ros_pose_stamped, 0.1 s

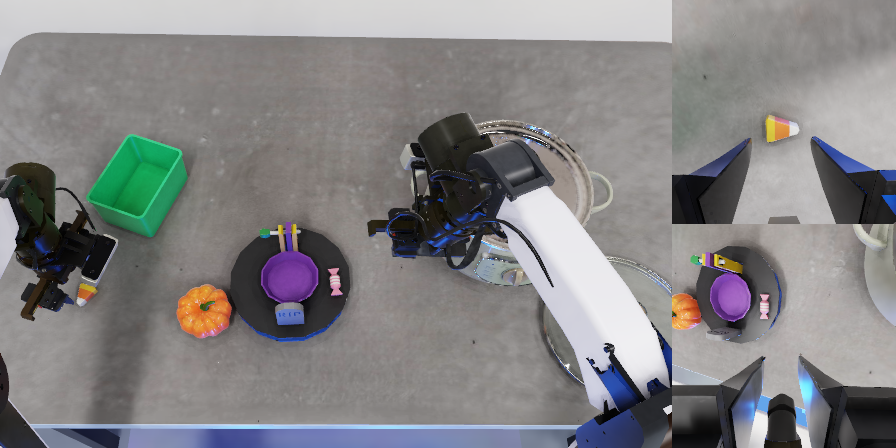R 310 -119 200, 11 32 -94, 13 -94 -30, 27. L 327 363 51, 0 0 -100, -96 30 0, 50. Camera -39 -15 904, 48 -2 -88, -1 -100 1
right_pose: {position: {x: 0.3098, y: -0.1193, z: 0.2001}, orientation: {x: -0.984, y: -0.054, z: -0.064, w: 0.157}}
right_gripper: {position: 0.0269}
left_pose: {position: {x: 0.3271, y: 0.3631, z: 0.0512}, orientation: {x: -0.593, y: 0.805, z: -0.001, w: 0.000}}
left_gripper: {position: 0.0496}

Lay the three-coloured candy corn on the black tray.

right_pose: {position: {x: 0.3100, y: -0.1194, z: 0.2002}, orientation: {x: -0.984, y: -0.054, z: -0.064, w: 0.157}}
left_pose: {position: {x: 0.3279, y: 0.3632, z: 0.0374}, orientation: {x: -0.590, y: 0.808, z: 0.000, w: 0.001}}
left_gripper: {position: 0.0504}
